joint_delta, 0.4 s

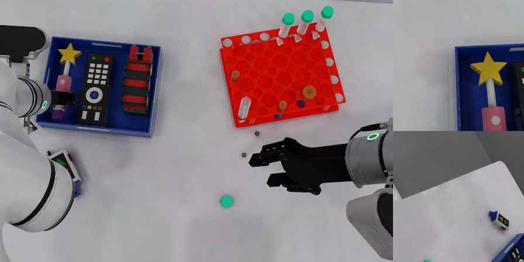R joints 101 49 -36 103 42 36 -197, 305 -68 255, 8 67 -74, 52 61 60, 37. L joints -88 -106 99 -50 83 41 -120, 485 285 48, 34 -3 -94, -11 -99 0, 24. Camera 172 31 932, 27 0 -96, 0 -100 0

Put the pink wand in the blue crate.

R500500500500500500500501 L526490504531503486489476
